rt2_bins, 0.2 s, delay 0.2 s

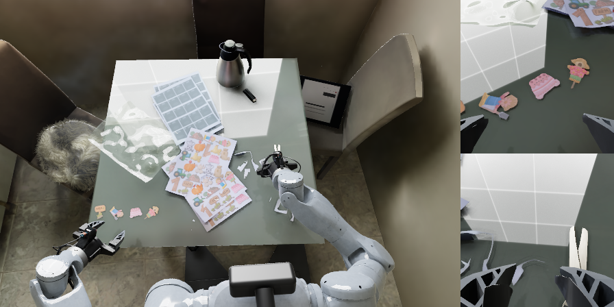R 492 -118 61, 72 10 -69, 12 -99 -2, 38. L 259 466 89, 64 -31 -70, -45 -89 -1, 78. Camera 48 52 1146, 41 -1 -91, -5 -100 -1

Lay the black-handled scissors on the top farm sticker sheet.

0 126 117 121 127 130 120 131 128 128 128 128 128 128 0
